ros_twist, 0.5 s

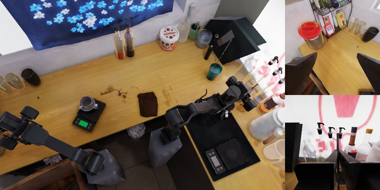R 35 -668 256, 8 -99 -7, -100 -8 0, 2. L 248 461 291, 55 56 -62, 71 -70 -1, 86. Camera -195 17 1143, 40 -15 -90, -36 -93 0

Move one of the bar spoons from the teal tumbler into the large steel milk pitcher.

right_twist: {linear: {x: 0.000, y: 0.000, z: -0.016}, angular: {x: 0.00, y: 0.00, z: 0.00}}
right_gripper: {position: 0.000}
left_twist: {linear: {x: 0.000, y: 0.000, z: 0.000}, angular: {x: 0.00, y: 0.00, z: 0.00}}
left_gripper: {position: 0.086}
